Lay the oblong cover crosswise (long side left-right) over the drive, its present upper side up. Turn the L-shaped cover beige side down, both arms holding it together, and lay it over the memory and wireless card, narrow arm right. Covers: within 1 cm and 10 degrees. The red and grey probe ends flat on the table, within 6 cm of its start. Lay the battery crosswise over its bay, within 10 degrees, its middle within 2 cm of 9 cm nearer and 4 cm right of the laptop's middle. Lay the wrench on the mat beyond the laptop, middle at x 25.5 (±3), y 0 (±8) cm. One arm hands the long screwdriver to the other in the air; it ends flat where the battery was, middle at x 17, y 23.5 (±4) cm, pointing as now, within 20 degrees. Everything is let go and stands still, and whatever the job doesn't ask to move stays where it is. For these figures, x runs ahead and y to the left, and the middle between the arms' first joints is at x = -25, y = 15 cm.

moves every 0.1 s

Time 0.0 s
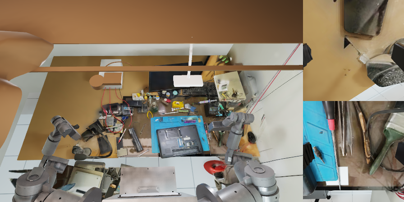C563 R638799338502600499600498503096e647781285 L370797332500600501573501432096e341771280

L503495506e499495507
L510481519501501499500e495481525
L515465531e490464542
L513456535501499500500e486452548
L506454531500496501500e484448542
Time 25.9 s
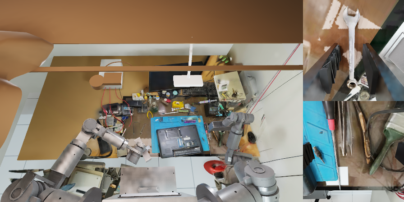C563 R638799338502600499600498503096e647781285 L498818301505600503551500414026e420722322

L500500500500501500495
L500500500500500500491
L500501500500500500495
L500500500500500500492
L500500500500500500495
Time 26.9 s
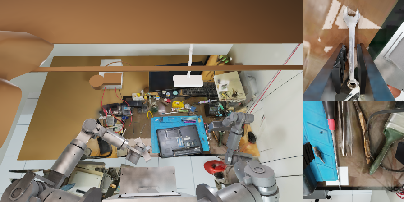C563 R638799338502600499600498503096e647781285 L498819301505600503550500413013e420722323

L500498500501500498505
L500496500503500495500
L500496502504500493500
L499496504504500492500
L499498509505500490500
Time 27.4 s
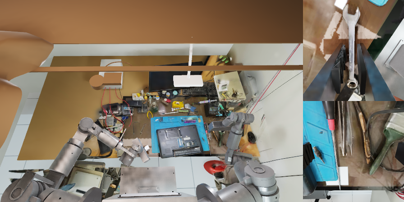C563 R638799338502600499600498503096e647781285 L498816303517598510550500413013e413723325

L499500513507500488500
L498501508504500493500
L498502507503500493500
L500500512506500489500e468526497
L497501510505499491500e472526495
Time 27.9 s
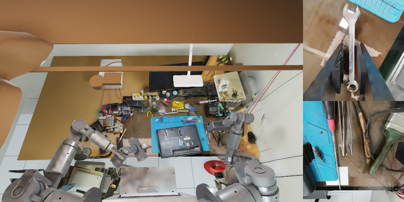C563 R638799338502600499600498503096e647781285 L499816309534592520549501413013e400731325

L498502508504499492500
L499501510504500491500
L498502510504500492500
L498502507503500495500e481519491
L499496505e489511495
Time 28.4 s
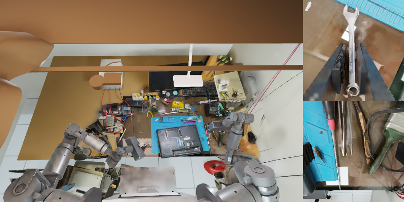C563 R638799338502600499600498503096e647781285 L498816314547584527550500413013e388741322

L499491506
L500488508
L500488508
L500488508
L500489507e496501500
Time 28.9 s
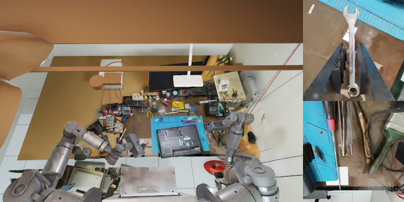C563 R638799338502600499600498503096e647781285 L498810318547584527550500413013e386738323

L500494504e497505498
hold
hold
hold
L501500502e501501499
L504500508501500501500e504501499
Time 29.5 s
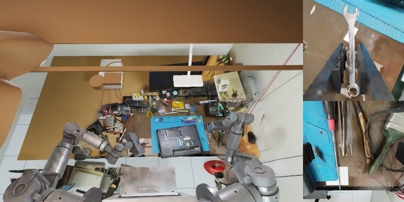C563 R638799338502600499600498503096e647781285 L498809319547584527550500413013e385739323

L508501514503501502500e509500499
L513501520504503503500e512500499
L515501527504503504500e515500499
L518500530504503504500e518500498
L520499533504504505500e521500497
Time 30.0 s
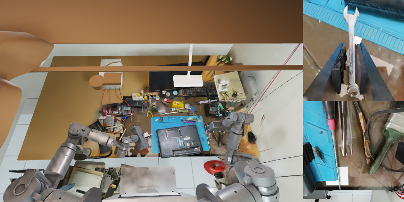C563 R638799338502600499600498503096e647781285 L505810334542585531544511411013e394739322

L520498534504504505500e524499496
L521497533503504505500e525499496
L521497532501505505500e527499494
L521497530500505504500e527499493
L520497527499505504500e528498492
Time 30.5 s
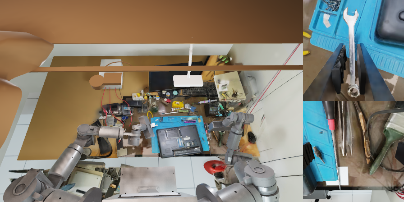C563 R638799338502600499600498503096e647781285 L516808352536588530534517408013e408738319

L518498522498506503500e528498491
L517499518497506502500e527498491
L516501513495506502500e528497490
L516502508495506501500e527497489
L514503505495506500500e524498489
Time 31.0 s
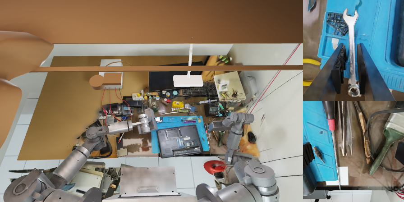C563 R638799338502600499600498503096e647781285 L524809361536591519522511403013e423737314

L512504501495506499500e522498489
L512505497495506499500e519497490
L510505495495505499500e519497490
L508504495496504498500e514498492
L507504495496503498500e511498493
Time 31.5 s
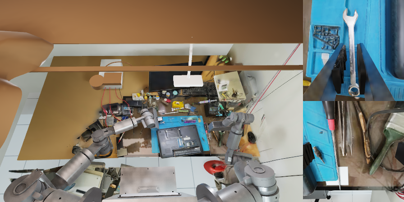C563 R638799338502600499600498503096e647781285 L529812360539592508513503401012e431736310

L505503496497503499500e510498495
L503501497e505499497
Le501500499
hold
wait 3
L501505500500501500500
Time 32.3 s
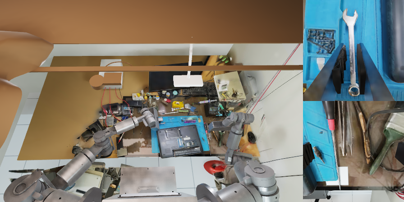C563 R638799338502600499600498503096e647781285 L530812359540591504510500401012e434735309

L502510500500502500500
L501509500500502500500
L500506500
L500503500
hold
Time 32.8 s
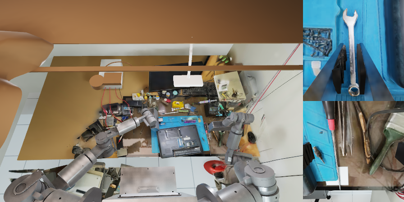C563 R638799338502600499600498503096e647781285 L531816359541591503508500400012e438735306

hold
L500500500500501500514
L500500500500501500507
hold
hold
